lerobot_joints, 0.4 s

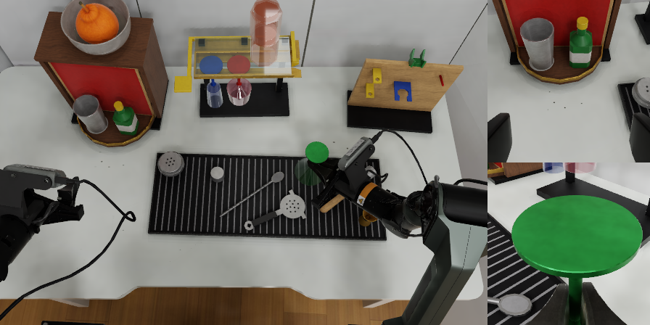R joints -10 121 -36 -58 -65 7, 386 -195 84, 65 68 -34, 72 -69 0, 7. L joints 12 49 -29 -35 25 43, 275 302 258, 81 -11 -57, -14 -99 0, 71. Camera -2 -38 1001, 39 0 -92, 0 -100 0
{"right_j1.pos": -10.1, "right_j2.pos": 120.7, "right_j3.pos": -36.0, "right_j4.pos": -58.4, "right_j5.pos": -65.4, "right_j6.pos": 7.1, "right_grip.pos": 7, "left_j1.pos": 11.9, "left_j2.pos": 49.4, "left_j3.pos": -28.9, "left_j4.pos": -34.9, "left_j5.pos": 24.9, "left_j6.pos": 43.4, "left_grip.pos": 71}

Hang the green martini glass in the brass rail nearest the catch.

{"right_j1.pos": -10.1, "right_j2.pos": 110.4, "right_j3.pos": -35.2, "right_j4.pos": -63.8, "right_j5.pos": -60.8, "right_j6.pos": 17.3, "right_grip.pos": 0, "left_j1.pos": 11.9, "left_j2.pos": 49.4, "left_j3.pos": -28.9, "left_j4.pos": -34.9, "left_j5.pos": 24.9, "left_j6.pos": 43.4, "left_grip.pos": 72}
